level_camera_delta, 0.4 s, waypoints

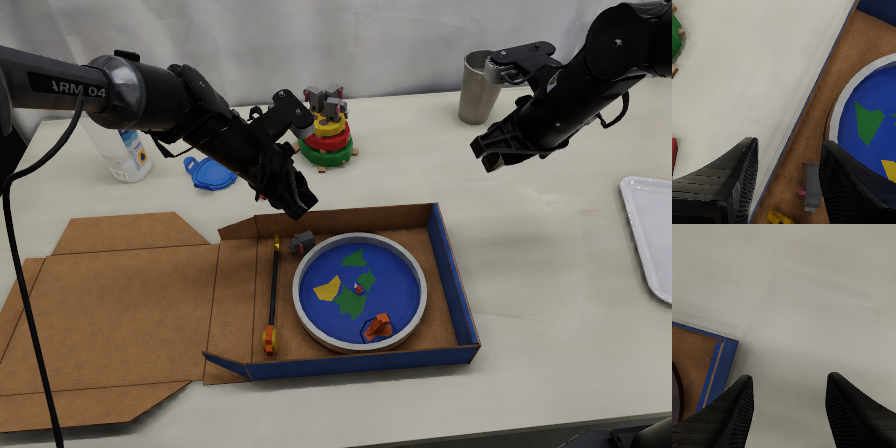R 220 386 424, -15 92 35, 93 2 36, 41. L -56 436 411, 47 85 25, 48 0 -88, 35. Camera 548, -1 78 63, 100 2 0

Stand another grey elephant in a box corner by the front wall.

R551498467504519499501 L521479564496468504505
